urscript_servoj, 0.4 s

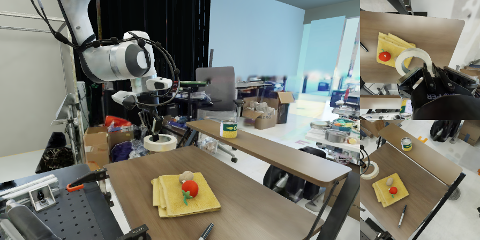R joints 11 27 10 -125 -22 159 38, 544 226 149, 14 0 -99, -4 100 0, 21. Camera 255 -410 391, 52 82 -25, 85 -53 0
servoj([0.2001, 0.4762, 0.1752, -2.1832, -0.3780, 2.7679, 0.6587])
rq_move(195)

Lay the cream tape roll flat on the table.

servoj([0.3298, 0.4691, 0.1449, -2.1829, -0.4335, 2.7839, 0.8003])
rq_move(255)
